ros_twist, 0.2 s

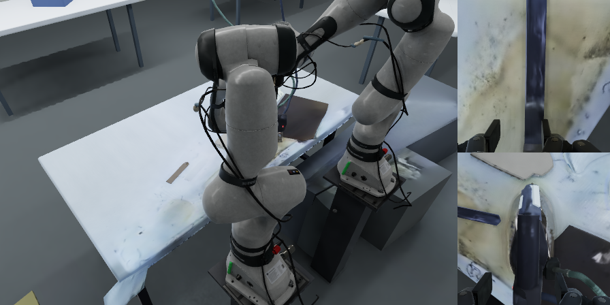R 399 -223 171, 0 -1 -100, 66 -76 1, 68. L 331 -6 36, 1 -2 -100, -87 -49 0, 47. Camera -326 682 950, 55 -49 -68, -67 -74 0

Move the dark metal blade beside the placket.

right_twist: {linear: {x: 0.000, y: 0.000, z: 0.000}, angular: {x: 0.00, y: 0.00, z: 0.00}}
right_gripper: {position: 0.068}
left_twist: {linear: {x: 0.004, y: -0.042, z: 0.000}, angular: {x: 0.02, y: -0.01, z: -0.01}}
left_gripper: {position: 0.047}
